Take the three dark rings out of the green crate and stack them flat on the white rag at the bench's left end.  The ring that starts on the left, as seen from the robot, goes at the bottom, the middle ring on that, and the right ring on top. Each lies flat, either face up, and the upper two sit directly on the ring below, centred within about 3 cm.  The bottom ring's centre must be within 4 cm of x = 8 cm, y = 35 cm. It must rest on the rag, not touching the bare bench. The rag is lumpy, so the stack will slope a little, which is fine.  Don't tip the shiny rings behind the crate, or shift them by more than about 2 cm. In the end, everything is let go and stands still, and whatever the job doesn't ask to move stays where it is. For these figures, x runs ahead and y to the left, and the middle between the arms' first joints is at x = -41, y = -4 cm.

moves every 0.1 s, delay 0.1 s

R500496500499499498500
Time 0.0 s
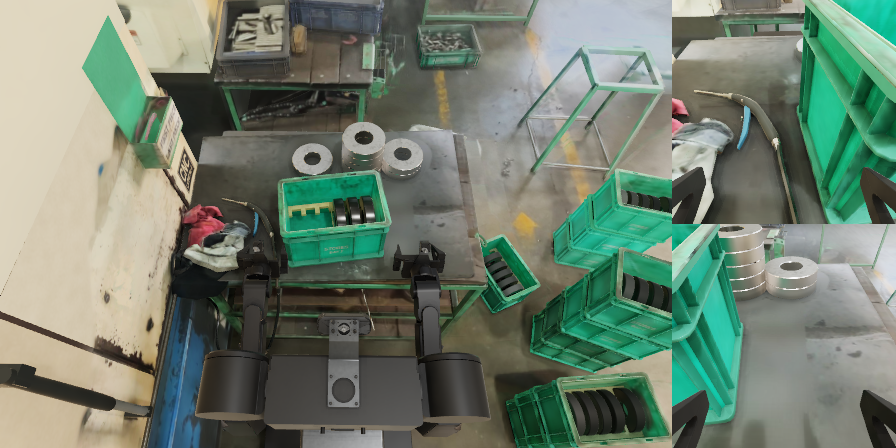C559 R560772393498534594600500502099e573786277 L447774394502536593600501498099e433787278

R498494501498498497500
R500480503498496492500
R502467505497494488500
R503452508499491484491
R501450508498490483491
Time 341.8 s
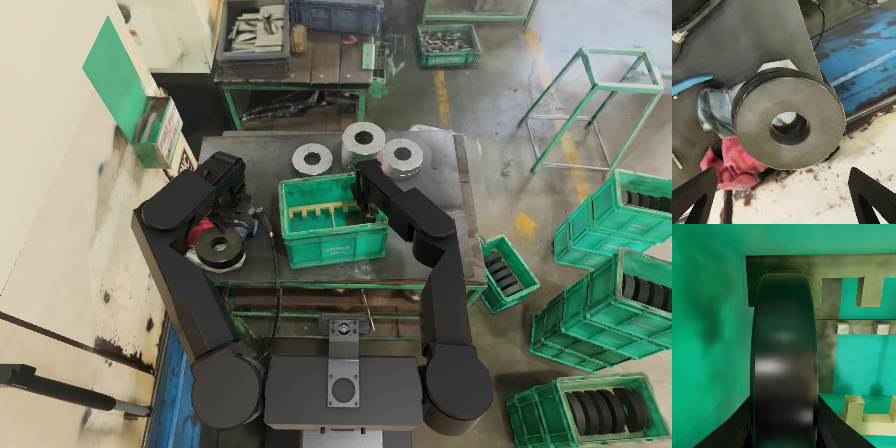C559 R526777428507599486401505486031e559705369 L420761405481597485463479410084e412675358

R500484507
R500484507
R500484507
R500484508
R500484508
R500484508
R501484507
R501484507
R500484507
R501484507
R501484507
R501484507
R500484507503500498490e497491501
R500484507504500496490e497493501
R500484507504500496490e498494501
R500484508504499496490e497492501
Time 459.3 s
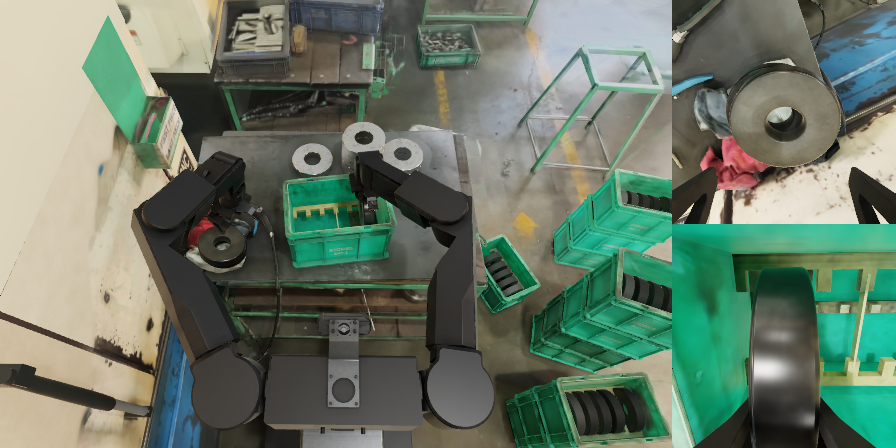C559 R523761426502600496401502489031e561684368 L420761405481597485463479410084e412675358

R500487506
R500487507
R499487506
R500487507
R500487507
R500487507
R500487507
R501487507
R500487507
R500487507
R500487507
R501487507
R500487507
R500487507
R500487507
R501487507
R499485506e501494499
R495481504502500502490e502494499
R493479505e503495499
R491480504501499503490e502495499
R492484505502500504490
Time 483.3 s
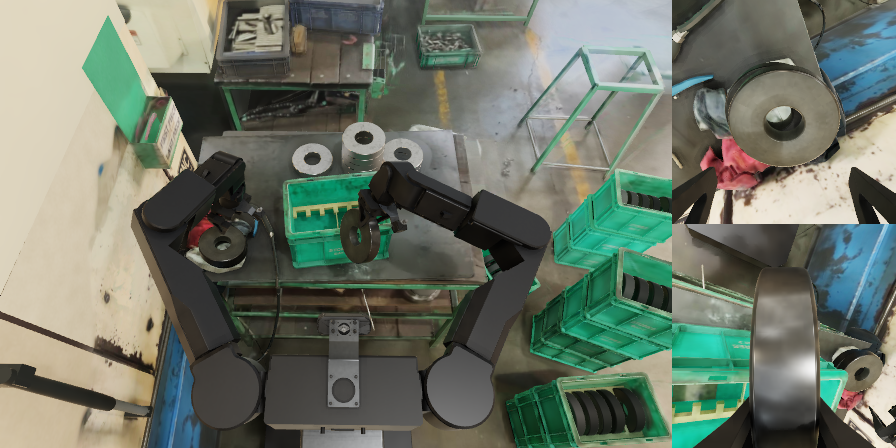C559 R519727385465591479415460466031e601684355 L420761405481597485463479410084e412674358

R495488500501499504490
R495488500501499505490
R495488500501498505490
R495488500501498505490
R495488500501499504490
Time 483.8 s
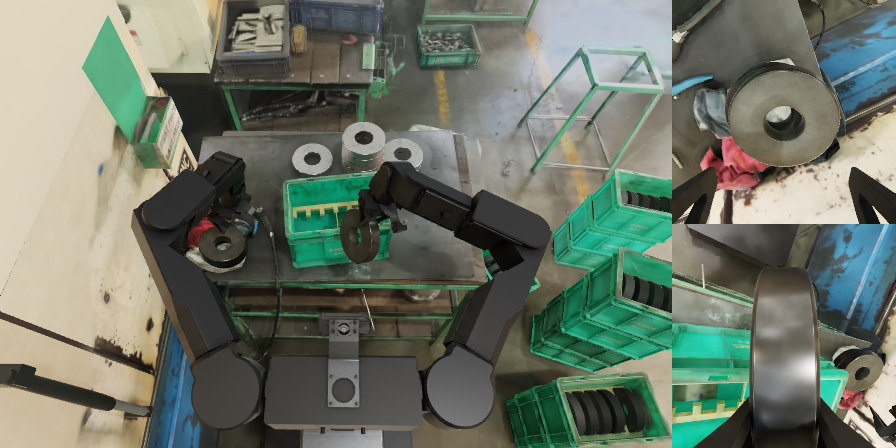C559 R519727385465591479415460466031e601684355 L420761405481597485463479410084e412674358

R495488500501499504490
R495488500501498505490
R495488500501498505490
R495488500501499504490
R495488500501499504490
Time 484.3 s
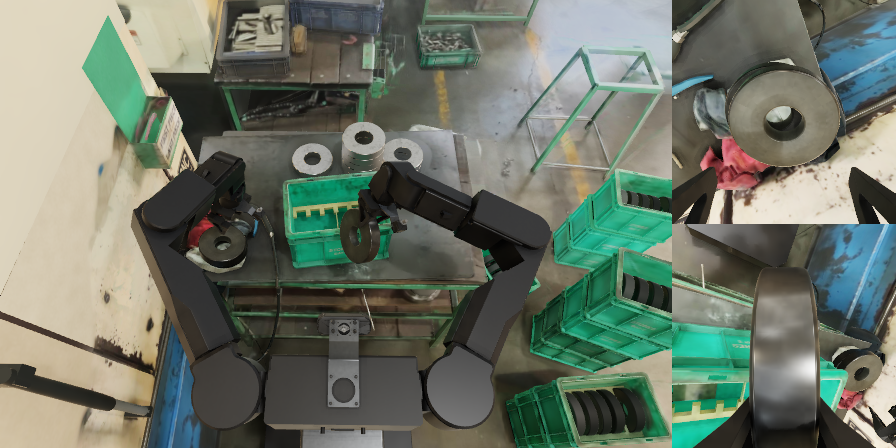C559 R519727385465591479415460466031e601684355 L420761405481597485463479410084e412674358

R495488500501499504490
R495488500501498505490
R492487494501501505490e502502499
R487485483502506505490e503503499
R485483476503504506490e503504499
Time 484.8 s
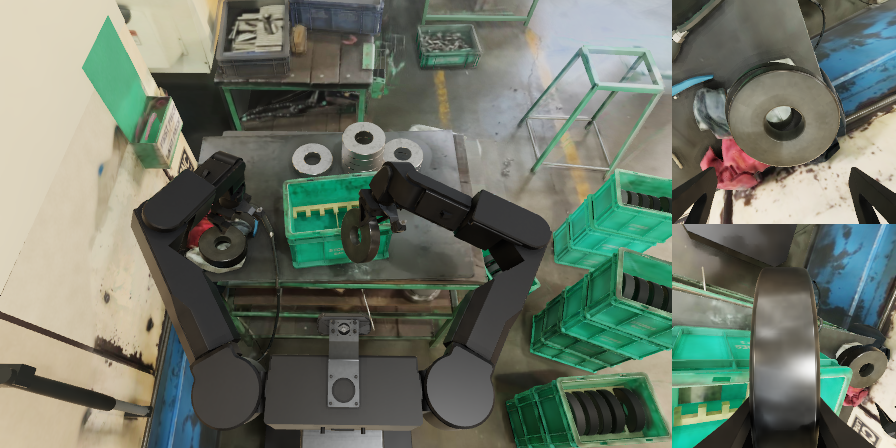C559 R519728385465592481412461473031e601684355 L420761405481597485463479410084e412674358

R486481477502496506490e503504499
R489484485501494506490
R493488497501498505490
R494488502502499506490
R494488501502498506490
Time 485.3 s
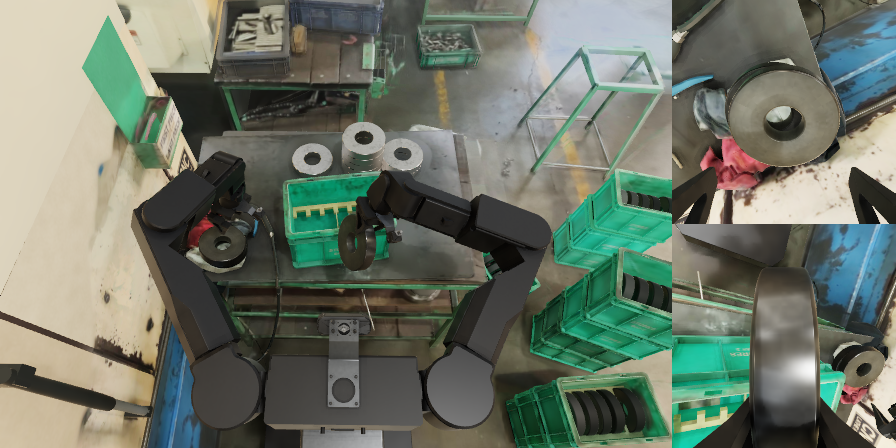C559 R517726379464592482412460474031e601684355 L420761405481597485463479410084e412674358

R494488500501498505490
R494488500501498505490
R494488500501499505490
R495488501501499505490
R495488501501499505490
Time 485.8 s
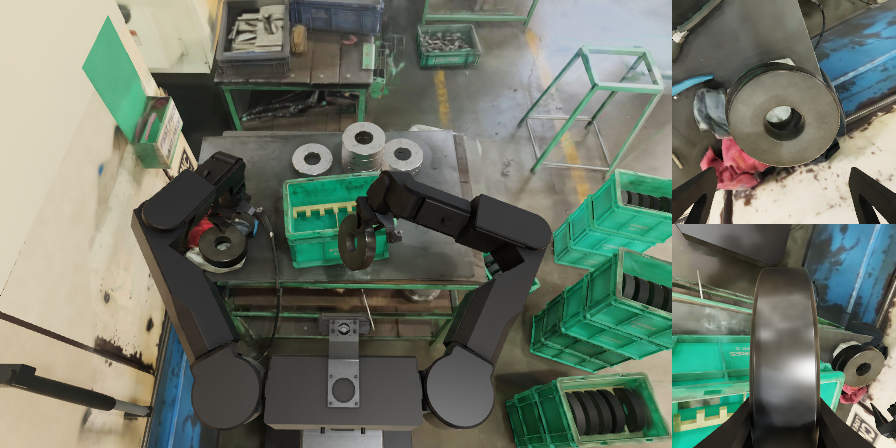C559 R517726379464592482412460474031e601684355 L420761405481597485463479410084e412674358

R494488501502498506490
R494488501502498506490
R494488501501499505490
R494488500501499505490
R494488501501499505490
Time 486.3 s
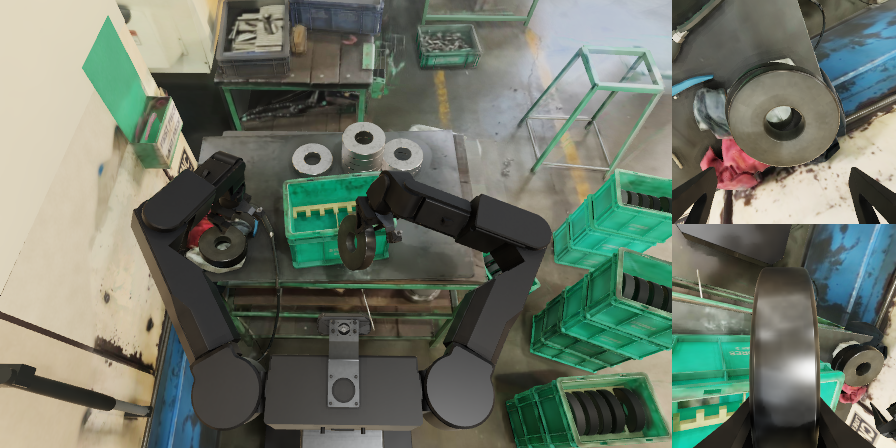C559 R516726379464592482412460473031e601684355 L420761405481597485463479410084e412674358

R495488501501498505490
R495488501501498505490
R495488501501499505490
R495488502501499505490
R495488502502499505490
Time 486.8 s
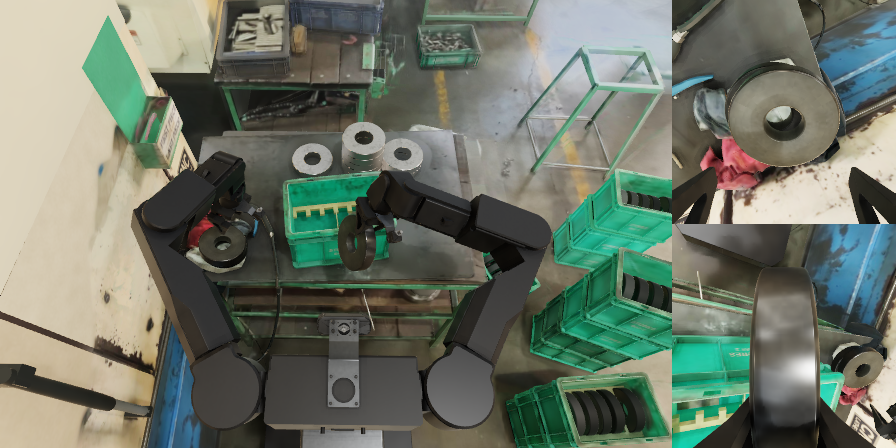C559 R516726379464592482412460473031e601684355 L420761405481597485463479410084e412674358

R490488496503500507490e503504499
R483488485505502509490e503504499
R482487477505500509490e503504499
R487486479503495507490e503504499
R490487487502494506490
R493487499502498506490
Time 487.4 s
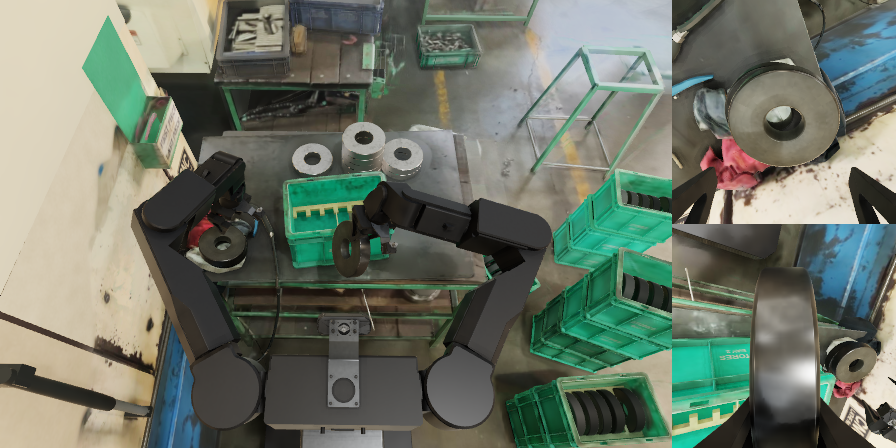C559 R513727373461591486413458475031e601684354 L420761405481597485463479410084e412674358

R494486503502499506490
R494486501502499506490
R494486501502499506490
R494486501502499506490
R493486501502498506490
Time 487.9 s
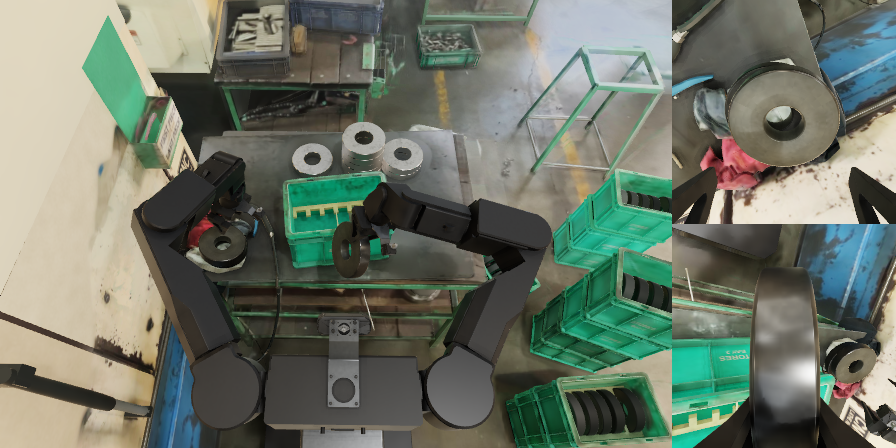C559 R513727373460591487413458475031e601684354 L420761405481597485463479410084e412674358

R494486501502498506490
R493486501502498506490
R494486501502498506490
R494486501502499506490
R494487501502499506490
R494486501502498506490
R494486501502498506490
R494487501502499506490
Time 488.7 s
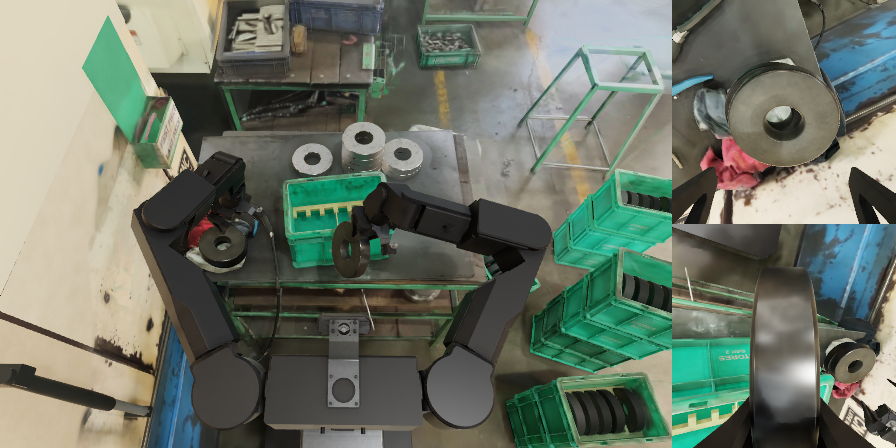C559 R513727373460591487413458475031e601684354 L420761405481597485463479410084e412674358

R494487501502499506490
R494486501502498506490
R494486500502498506490
R490487497502498507490e502504499
R483488490503497510490e502504500
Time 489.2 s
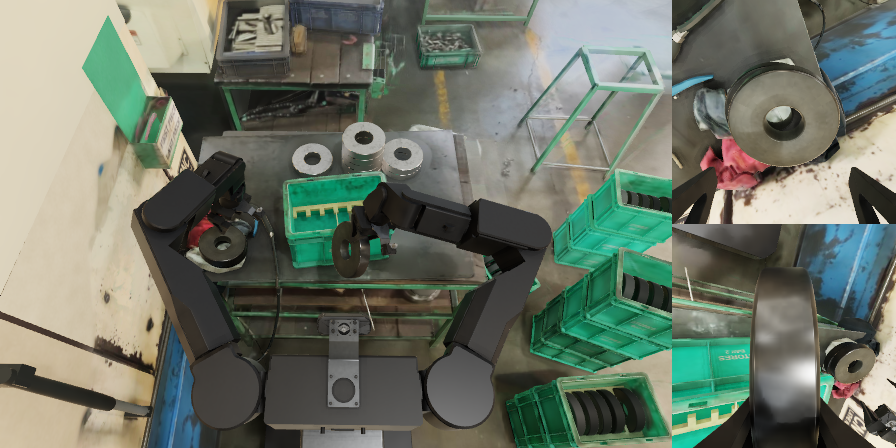C559 R513727373460591487413458475031e601684354 L420761405481597485463479410084e412674358

R478489481504495512490e502505500
R480488479503494511490e502505500
R486487484502494508490e501505500
R490486493502496507490
R492485500502498507490
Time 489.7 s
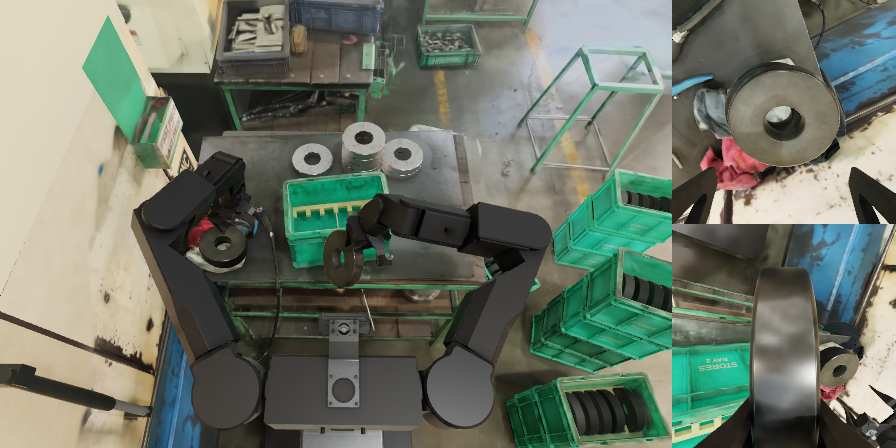C559 R508728367455588487416453472031e601684354 L420761405481597485463479410084e412674358

R492485503502499507490
R492486502502498507490
R492486502502498507490
R492486502502498507490
R492486502502499506490
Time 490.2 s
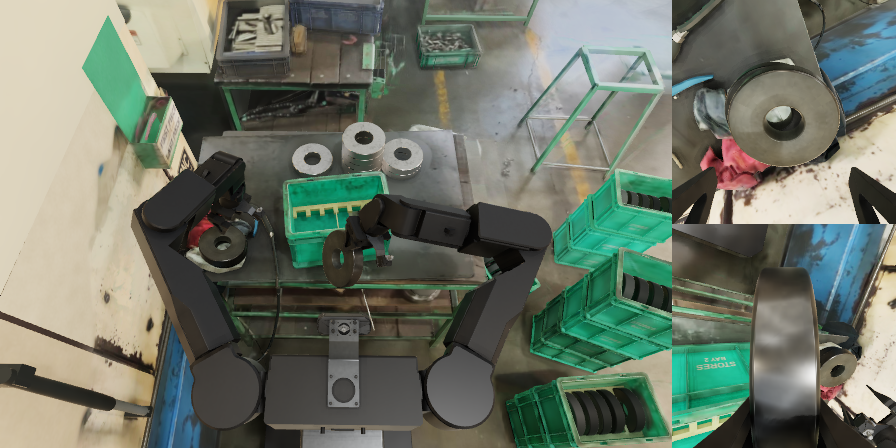C559 R508727367455588487416453472031e601684354 L420761405481597485463479410084e412674358

R492486502502499506490
R492486502502498507490
R492486502502498507490
R492486502502499507490
R492486502502499506490
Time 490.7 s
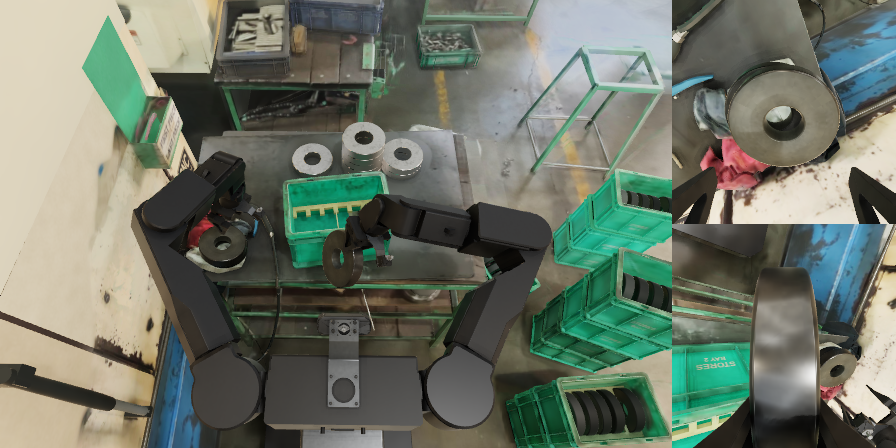C559 R508727367455588487416453472031e601684354 L420761405481597485463479410084e412674358

R492486501502498507490
R492486501502498507490
R492486501502498507490
R492486501502498506490
R492486501501498506490
R492486502502498507490 L502500501e501501501
R492486503502499507490 L508500504501500498500e501502501
R492486502502499507490 L517500508503501496500e500504501
R492486502502498506490 L529499511504503493500e500507502
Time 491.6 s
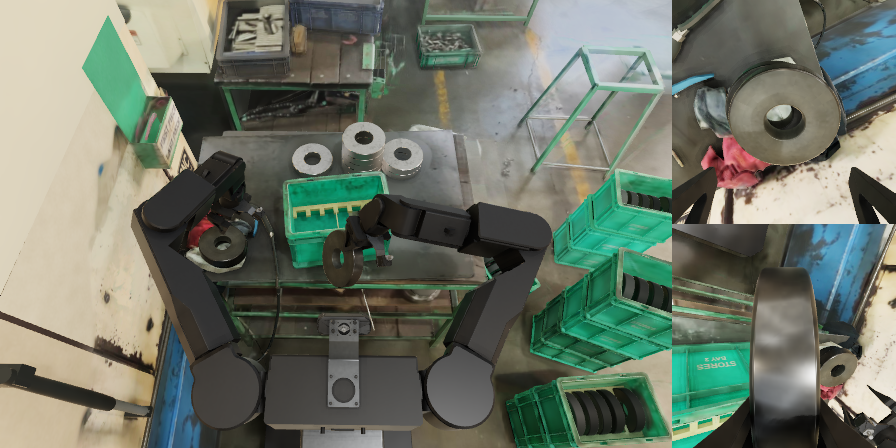C559 R508727367455588487416453472031e601684354 L421760406481597486462480409084e412675358

R492486501502498506490 L538500513504503490500e500512503
R492486502502499507490 L543500515506503488500e500516504
R492486502502499507490 L546497517507503487500e499517503
R492486501501498507490 L548492517507503485500e498519503
R492486501501498507490 L552488518508502483500e498522503
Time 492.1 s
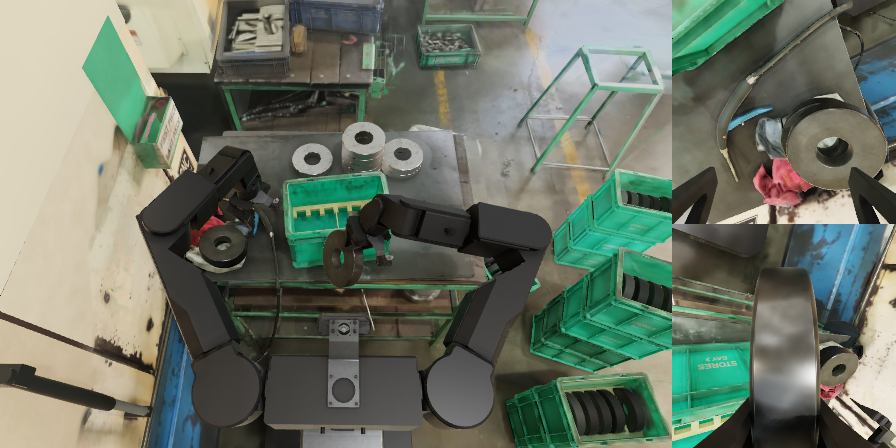C559 R508727367455588488416453472031e601684354 L440757413500600498456498410084e410680358

R492486502502498507490 L550485519509501483500e498524503
R492486501502498507490 L547480518508499481500e497525502
R492486502502499506490 L543477518508498481500e497526502
R492486501502499506490 L540473517508497479500e497528501
R492486501501498507490 L533472516508496479500e496529500
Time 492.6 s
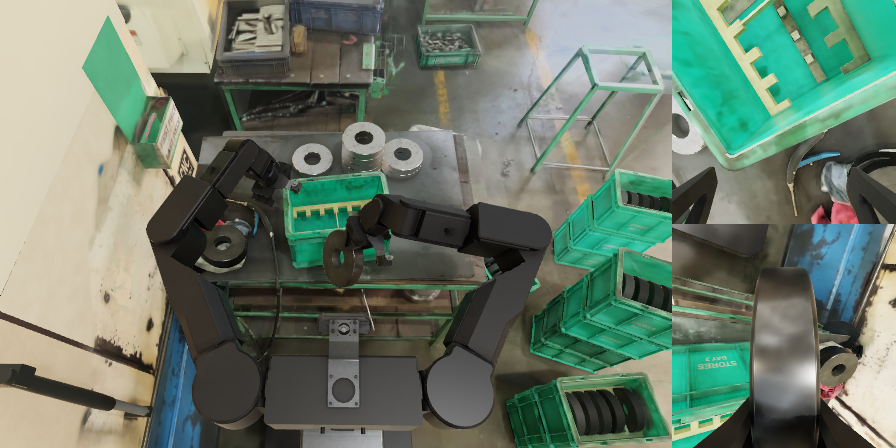C559 R508727367455588488416453472031e601684354 L461745423528595515460526412084e409690359

R492486501502498507490 L525471514506495479500e496530499
R492486501502498507490 L518471513505494480500e498530498
R492486501501498506490 L513472513505493480500e499530498
R491486501501498507490 L506474512504493481500e499529497
R492486502502498507490 L500478510503493482500e499528497
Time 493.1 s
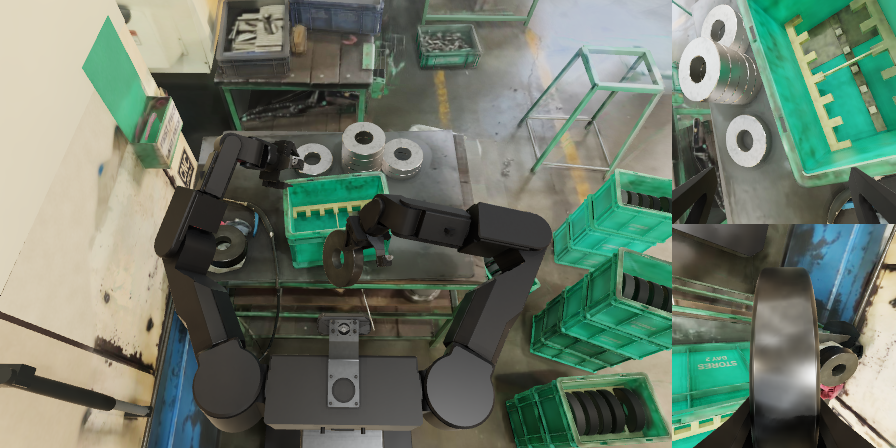C559 R508727367455588488416453472031e601684354 L470729431554578532481548414084e407703358

R492486502502499507490 L497481510502493483500e501526497
R492486502502499506490 L495485508501494485500e501524497
R492486501501498506490 L494489507500494487500e502521497
R492486501502498507490 L494493506500495490500e502518497
R492486502502498507490 L495497503500497492500e502514498
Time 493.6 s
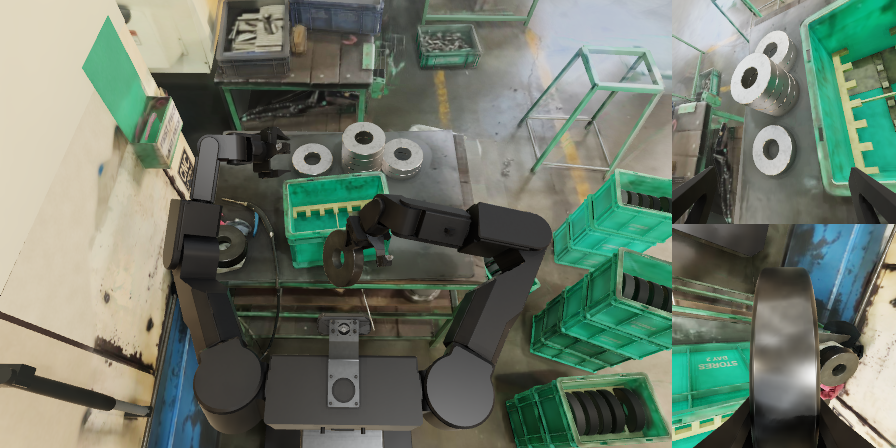C559 R508727367455588488416453472031e601684354 L467718436566562542503554416084e406713356

R492486501501498507490 L498501502499498495500e502510499
R492486502502498507490 L500505501e502506499
R492486502502499506490 L502506500
R492487502502499506490 L503506500
R492486501502498507490 L503506500
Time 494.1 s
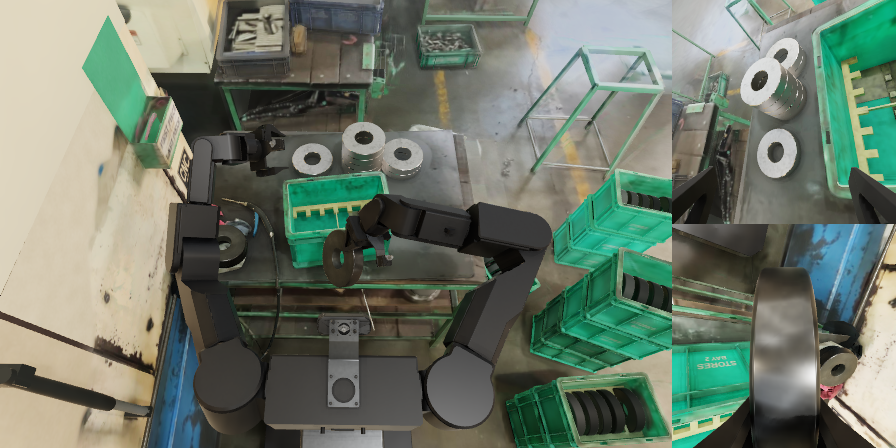C559 R508727367455588488416453472031e601684354 L465716437568558544508554417084e406716356

R492486501502498507490 L503506500
R492486501501498506490 L502505500
R492486501501498506490 L500503500
R492486502502499507490
R492486503502499507490
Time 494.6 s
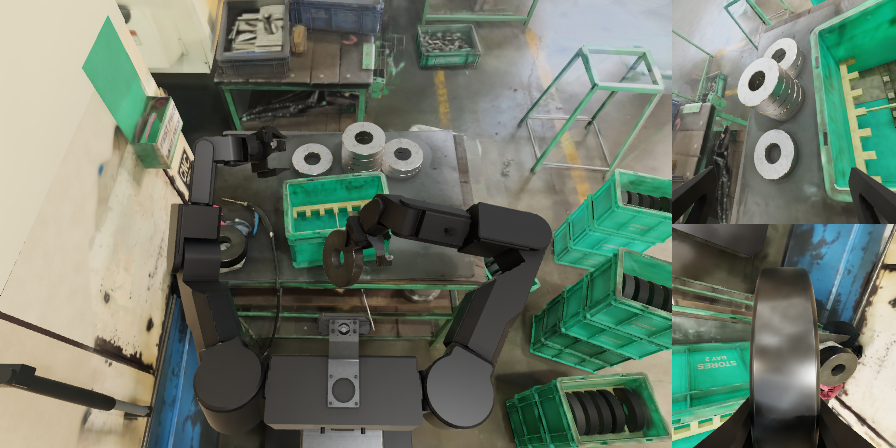C559 R508727367455588488416453472031e601684354 L466718437569558544509553416084e406717356

R492486501501498506490
R492486501501498506490
R492486502502499507490
R493486503502499507490
R493486502502498507490
R492486501502498507490
R492486501502498506490 L501501496499499499500
R492487501501499506490 L503502493498499499500
R492487502502499506490 L505507483495498498500
R492486501502498507490 L508506474493498495500e480508484
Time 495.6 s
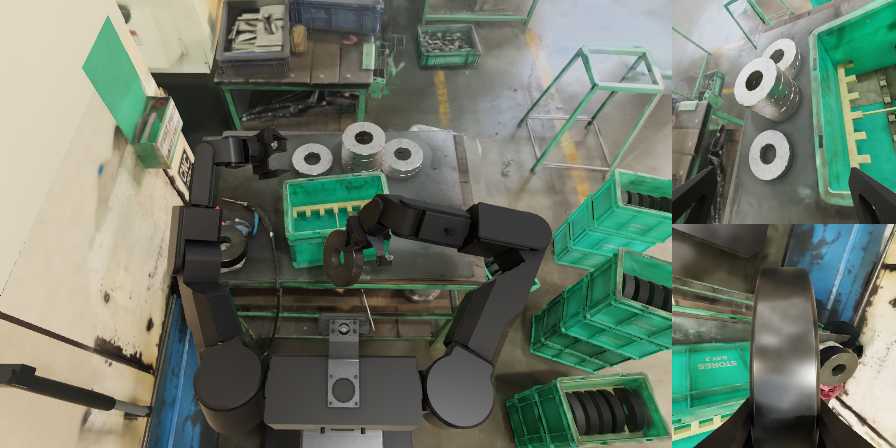C559 R508727367455588488416453472031e601684354 L467718435570557543513549414084e406719355

R492486501501498507490 L505513467493497498500e475510479
R492486501501498507490 L501516463491496499500
R492486501502498507490 L507512466493498498500
R492486502502498507490 L511511465494500498500
R492486501501498506490 L511509463492498496500
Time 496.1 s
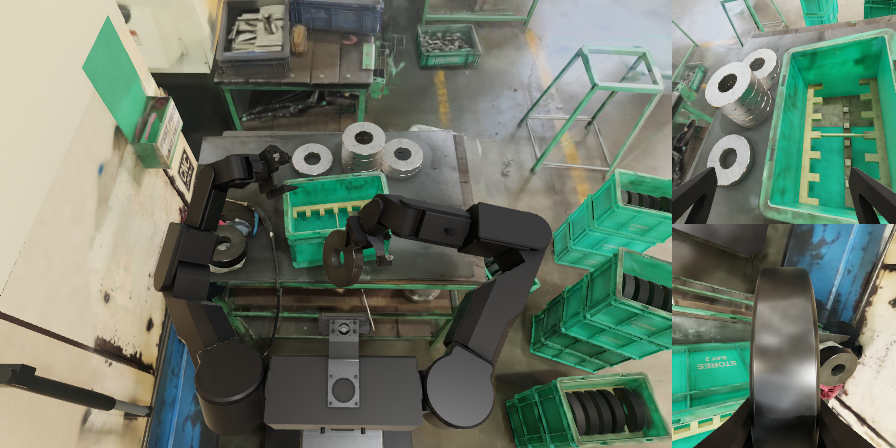C559 R508727367455588488416453472031e601684354 L472722421573555539524533409084e398726347

R492487502502499506490 L508510464492498496500
R492487503502499506490 L510511462493499496500
R492486501501498507490 L510508462492497495500
R492486502502498507490 L510508461493498496500
R493486502502499507490 L509507462493498496500
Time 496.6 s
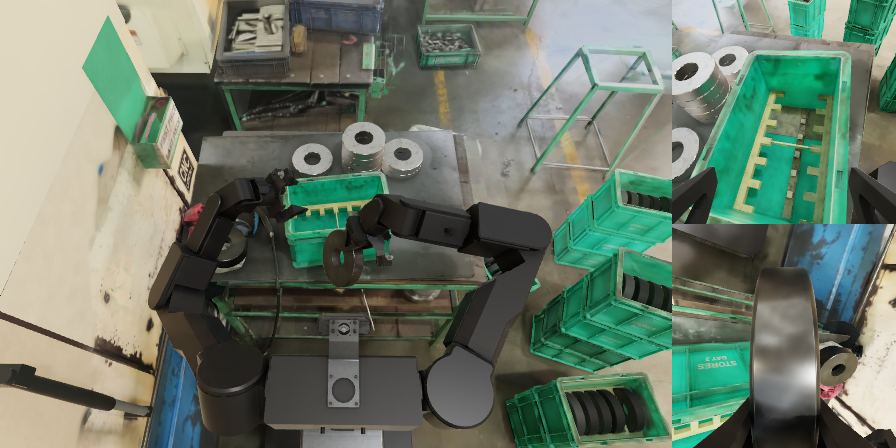C559 R508727367455588488416453472031e601684354 L477728405576554535533512407084e394735338

R492486502502499506490 L510505461492498494500
R492486501501498506490 L509505463493499495500
R492486501501498507490 L509507462493498495500
R492486502502499507490 L508505464493497495500
R492486502502499507490 L507504467495500496500
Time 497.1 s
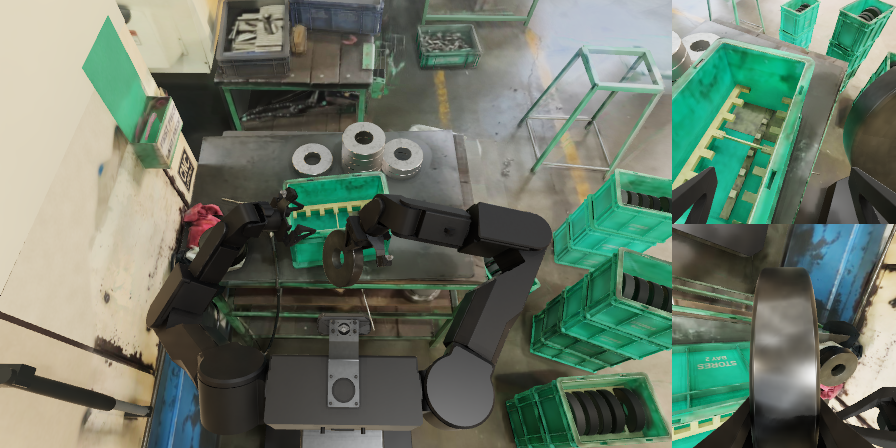C559 R508727367455588488416453472031e601684354 L482733390580551532541492409084e392743329

R492486501502498506490 L506502473496500497500
R492486501502498507490 L504501479496498497500
R492486501502498507490 L504502479497500498500
R492486501501498507490 L503501483498500499500
R492486501501498507490 L501500487499500499500
